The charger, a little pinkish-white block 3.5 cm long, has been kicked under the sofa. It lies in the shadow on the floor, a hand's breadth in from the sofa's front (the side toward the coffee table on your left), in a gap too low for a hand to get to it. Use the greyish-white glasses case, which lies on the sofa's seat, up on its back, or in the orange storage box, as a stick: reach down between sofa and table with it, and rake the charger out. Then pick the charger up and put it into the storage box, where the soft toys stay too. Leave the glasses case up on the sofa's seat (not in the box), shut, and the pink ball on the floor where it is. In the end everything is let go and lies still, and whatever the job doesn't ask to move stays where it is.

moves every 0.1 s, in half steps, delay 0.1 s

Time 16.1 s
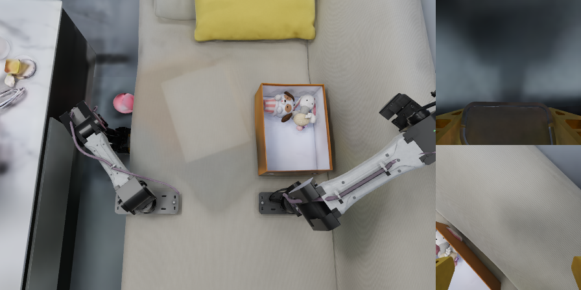C577 R618681304536584541575500434094 L408854327549587495511499599055

L564556505496504500490
L572544509496504496490
L579536510498504494490
L585528514500502492490
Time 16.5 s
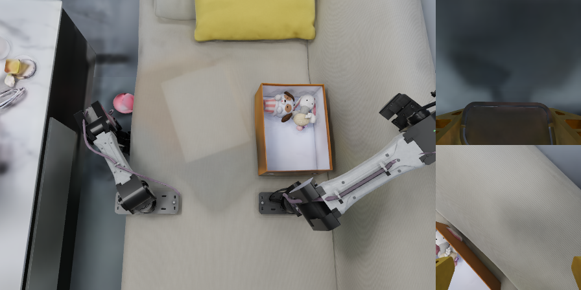C577 R618681304536584541575500434094 L419862326549586491517501599055

L587526514500502490490
L586522496497502488490
L583522478495500488490
L560514459494500490490
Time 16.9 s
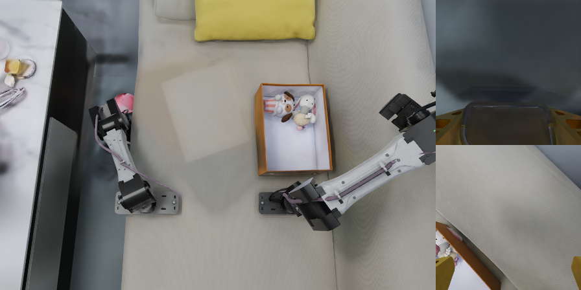C577 R618681304536584541575500434094 L430865328552585490521499598055

L544508444494500492490
L525506443494508496490
L516502449496516498490
L504502462500524500490
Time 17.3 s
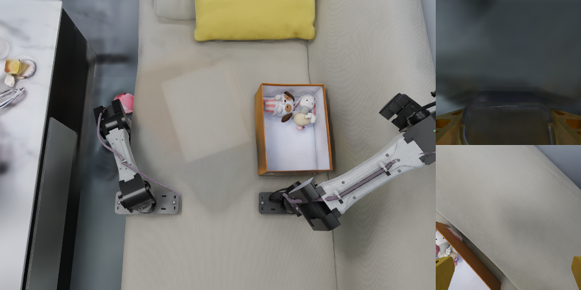C577 R618681304536584541575500434094 L436866319554583486523501597055

L498502464500530502490
L492502460500534502490
L490502452498536502490
L488502447498536502490
